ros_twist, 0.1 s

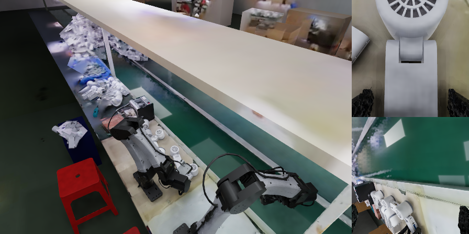R 373 -190 155, 30 76 -58, -27 -51 -81, 94. L 163 87 22, 63 13 -76, 19 -98 -1, 72. Camera -238 -383 931, 47 63 -61, 80 -60 0

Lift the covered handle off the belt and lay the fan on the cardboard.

right_twist: {linear: {x: 0.000, y: 0.000, z: 0.000}, angular: {x: 0.00, y: 0.00, z: 0.00}}
right_gripper: {position: 0.093}
left_twist: {linear: {x: 0.001, y: 0.002, z: 0.009}, angular: {x: 0.00, y: 0.00, z: 0.00}}
left_gripper: {position: 0.072}
